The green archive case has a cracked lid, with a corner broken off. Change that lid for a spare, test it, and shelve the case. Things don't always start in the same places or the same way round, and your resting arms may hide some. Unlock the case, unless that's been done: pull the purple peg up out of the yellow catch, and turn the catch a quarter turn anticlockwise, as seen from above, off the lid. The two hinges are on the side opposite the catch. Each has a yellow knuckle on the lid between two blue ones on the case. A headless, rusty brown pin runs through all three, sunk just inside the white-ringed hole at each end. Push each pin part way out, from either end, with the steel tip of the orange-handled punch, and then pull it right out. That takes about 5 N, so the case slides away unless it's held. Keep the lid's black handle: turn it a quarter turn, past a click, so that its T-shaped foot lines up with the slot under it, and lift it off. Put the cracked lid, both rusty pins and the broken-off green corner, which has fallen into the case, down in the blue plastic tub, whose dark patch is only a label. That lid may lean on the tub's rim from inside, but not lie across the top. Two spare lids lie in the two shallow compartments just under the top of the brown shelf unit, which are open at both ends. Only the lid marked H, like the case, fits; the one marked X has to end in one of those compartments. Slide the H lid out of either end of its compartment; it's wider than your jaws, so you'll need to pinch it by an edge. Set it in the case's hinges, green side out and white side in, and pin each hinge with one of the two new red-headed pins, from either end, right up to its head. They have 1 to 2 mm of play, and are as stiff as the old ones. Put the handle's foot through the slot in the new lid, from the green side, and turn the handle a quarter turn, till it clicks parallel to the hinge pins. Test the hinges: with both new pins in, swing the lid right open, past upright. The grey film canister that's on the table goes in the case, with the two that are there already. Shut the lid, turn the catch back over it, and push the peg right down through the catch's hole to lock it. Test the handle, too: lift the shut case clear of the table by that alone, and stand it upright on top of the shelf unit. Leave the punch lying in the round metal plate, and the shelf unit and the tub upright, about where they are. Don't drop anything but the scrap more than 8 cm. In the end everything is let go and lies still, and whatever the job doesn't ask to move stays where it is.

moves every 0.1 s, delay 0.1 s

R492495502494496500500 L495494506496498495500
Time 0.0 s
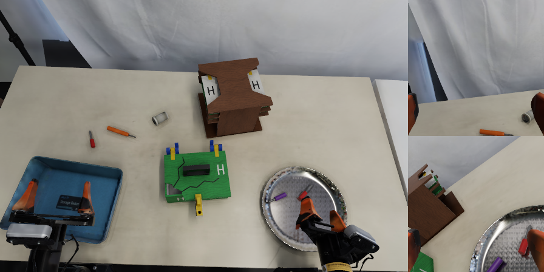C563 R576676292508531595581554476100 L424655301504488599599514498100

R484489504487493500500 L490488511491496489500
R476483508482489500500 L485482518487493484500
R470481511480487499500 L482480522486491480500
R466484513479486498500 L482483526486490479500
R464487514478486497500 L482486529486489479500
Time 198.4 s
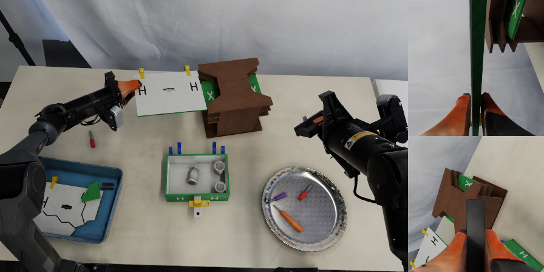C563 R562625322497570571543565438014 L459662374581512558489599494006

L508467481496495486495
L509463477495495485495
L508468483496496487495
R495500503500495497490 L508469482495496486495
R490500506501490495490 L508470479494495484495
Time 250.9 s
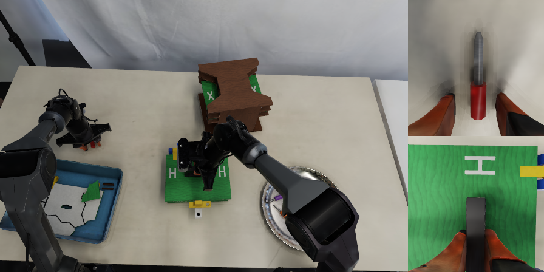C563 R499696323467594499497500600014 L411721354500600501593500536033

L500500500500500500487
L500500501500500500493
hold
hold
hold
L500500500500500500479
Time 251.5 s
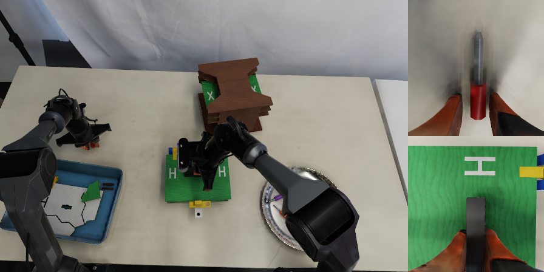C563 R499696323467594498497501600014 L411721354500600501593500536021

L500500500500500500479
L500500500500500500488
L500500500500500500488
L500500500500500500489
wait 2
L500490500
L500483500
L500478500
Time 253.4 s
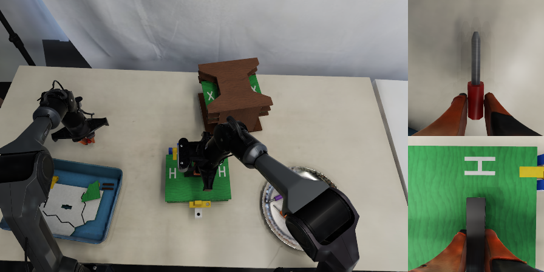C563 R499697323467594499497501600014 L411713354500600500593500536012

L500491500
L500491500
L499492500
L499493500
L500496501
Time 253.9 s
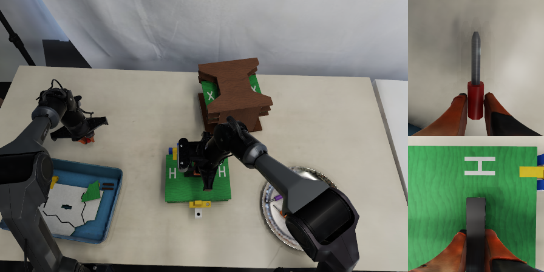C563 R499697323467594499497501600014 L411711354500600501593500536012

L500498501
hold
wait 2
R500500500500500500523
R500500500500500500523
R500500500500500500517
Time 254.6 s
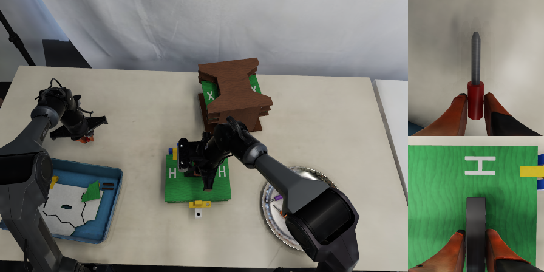C563 R499697323467594498497501600025 L411710354500600501593500536012

R498497502
R498497502
R498497502
R498497502
R499488502
R500479501
R504473502501501500500
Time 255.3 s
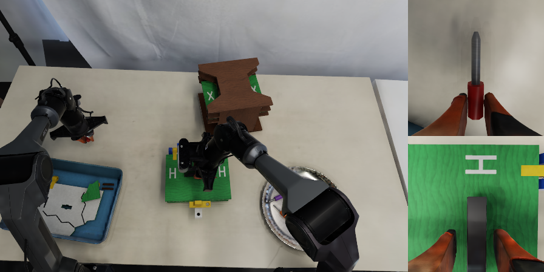C563 R499696323467594498497501600034 L411710354500600501593500536012

R509470502500503500500
R517478505499510499500
R524486508498516498500
R530494510497522497500
R533499509496524497500
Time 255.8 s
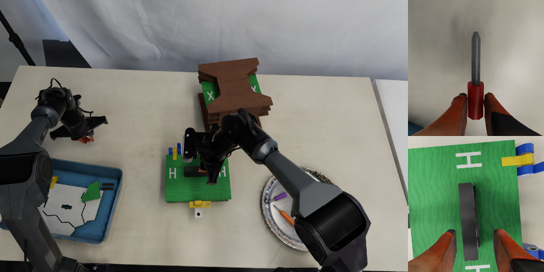C563 R504688325467595501509502600034 L411710354500600501593500536012

R534501508496525497500
R534501507496525497500
R534500507497525498500
R534500507498525498500
R534501506498525498500
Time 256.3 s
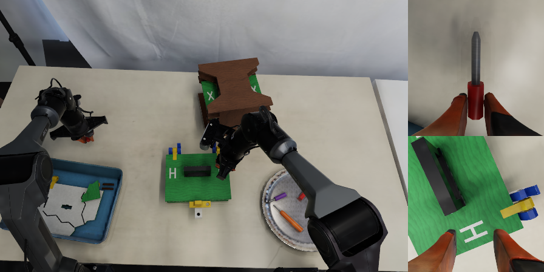C563 R518689328473596504542508590034 L411710354500600501593500536012

R534501505498525498500
R534501504498525499500
R533501503499525499500
R533501502499525499500
R533501502499525499500
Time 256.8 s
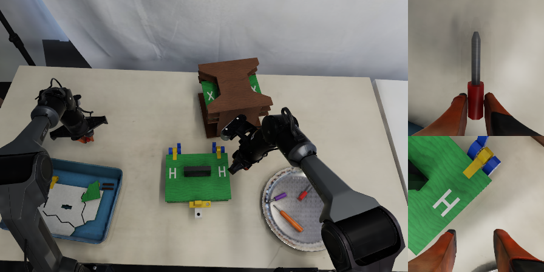C563 R531690329477597509571511569034 L411710354500600501593500536012

R533502501499526499500
R533502499499526499500
R533504498498525499500
R532506497498525498500
R532509496497525498500
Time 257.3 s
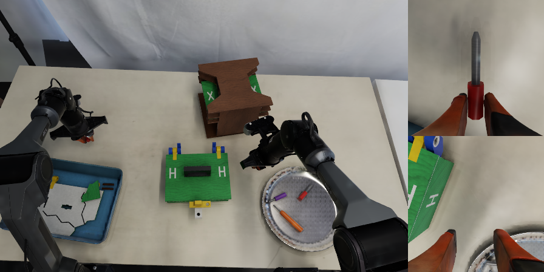C563 R544691328483598512591512539034 L411710354500600501593500536012

R531511495496525498500
R531511494496525498500
R530512493497525498500
R530512492497524498500
R530512491497524498500
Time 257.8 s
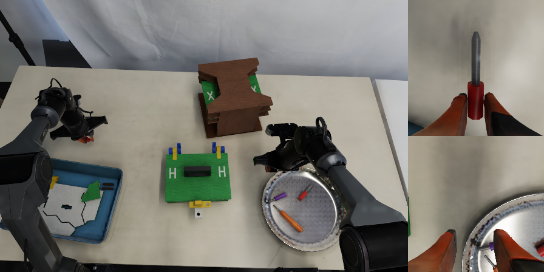C563 R557696325489599510599511504034 L411710354500600501593500536012

R529511490497524498500
R529511489497525498500
R528511488497525498500
R527511487497525498500
R527511486497525498500
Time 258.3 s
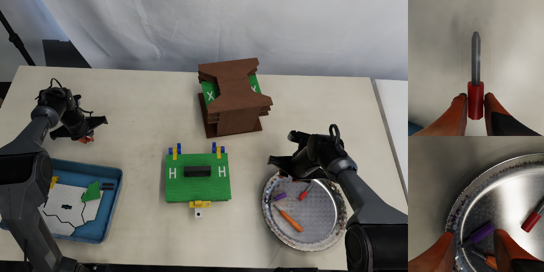C563 R568701320494600506595508469034 L411710354500600501593500536012

R525510485497524498500
R518506489499516498500
R515505490499514498500
R513505491499513498500
R513506491499513498500
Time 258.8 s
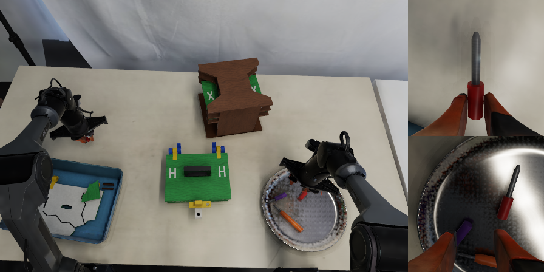C563 R576705314497600502583504444034 L411710354500600501593500536012

R512505492499511498500
R510504493500509499500
R509503493500507499500
R508503493500507499500
R508503493500507498500
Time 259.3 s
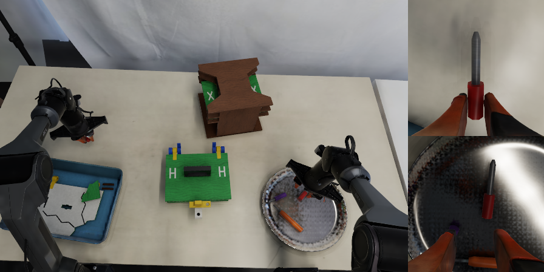C563 R579706311498600501574502433034 L411710354500600501593500536012

R508503493499507498500
R506502495500505499500
R504501497
R502501498
hold
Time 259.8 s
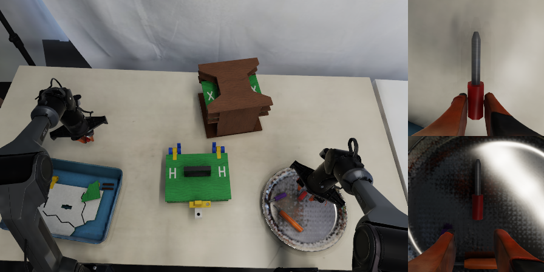C563 R581707310499600500569500427034 L411710354500600501593500536012

hold
hold
hold
hold
hold
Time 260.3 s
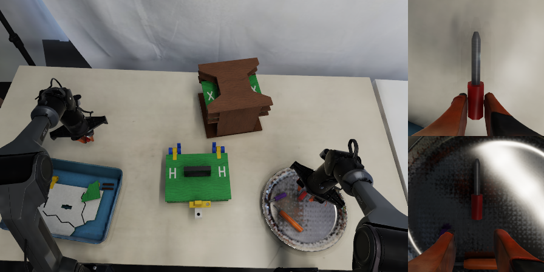C563 R581707309499600500569501427034 L411710354500600501593500536012

hold
R502510501
R503520502
R504528503499499499500
R503531502
R502527501
R501522500
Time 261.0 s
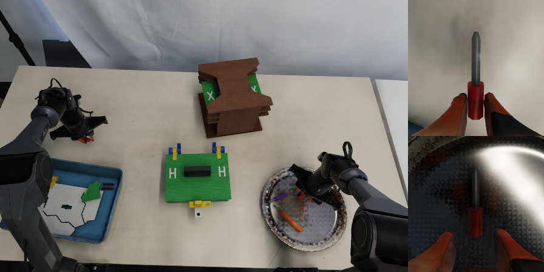C563 R583715310500600501568500427034 L411710354500600501593500536012

R500517500
R500513499
R500509499
R500506499
R500504499
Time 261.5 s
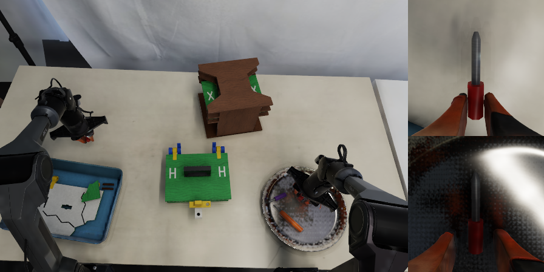C563 R583720311501600501568500427034 L411710354500600501593500536012

R500503498
R499503498499499501495
R499503498499499501495
R499503499
R499502499
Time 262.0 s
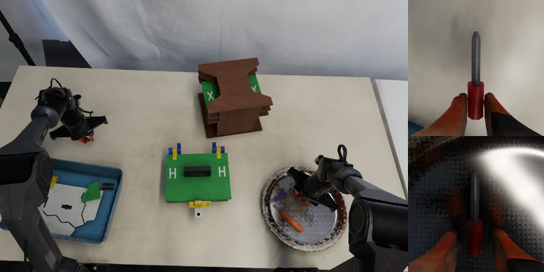C563 R583720310501600500569500428031 L411710354500600501593500536012

hold
hold
R499500500500501500489
R500500500500500500489
R500500500500500500494
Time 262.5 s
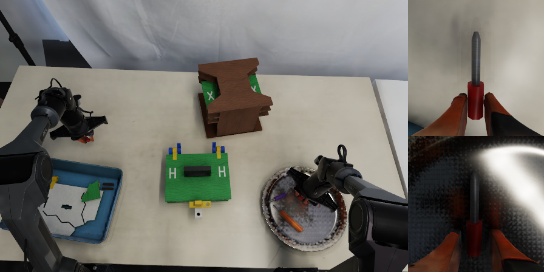C563 R583721310500600500569500428023 L411710354500600501593500536012

hold
hold
hold
R500500500500500500479
R500500500500500500479
R500500500500500500488
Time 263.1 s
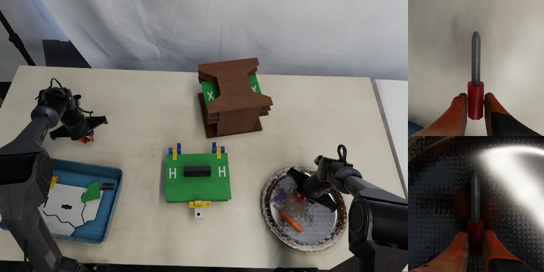C563 R583721310500600500569500428012 L411710354500600501593500536012

R500500500500500500488
R500500500500500500488
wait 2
R500488500
R500475500
R500467500
R500463501
R500474502
R501484502
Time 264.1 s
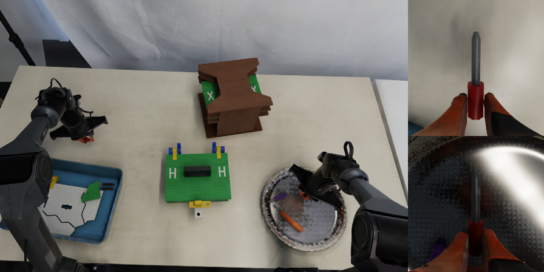C563 R583713310500600500570500428012 L411710354500600501593500536012

R501492502
R501494502
R501494503
R501494503
R501495503
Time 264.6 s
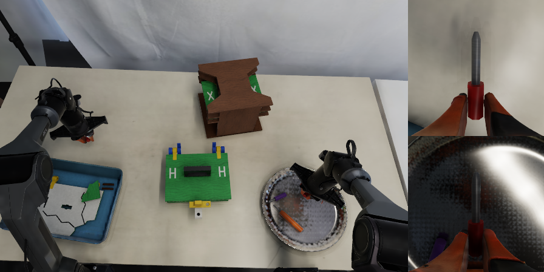C563 R583711310500600500570500428012 L411710354500600501593500536012

R501497502
hold
hold
hold
R498499504500493500490 L506498500500507500490
R495498509501486500490 L513497500500514500490
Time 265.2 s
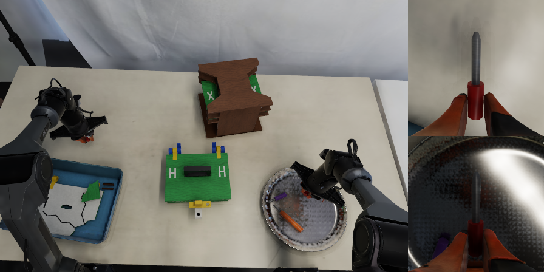C563 R583710311500600501570501428012 L411710354500600501593500536012

R491497513501479499490 L518496499501521499490
R489498514501475500490 L523495499501525499490
R487499514501474500490 L525495497500526499490
R487500514500473500490 L527497496500526499490
R485500514500473499490 L528497495499526499490
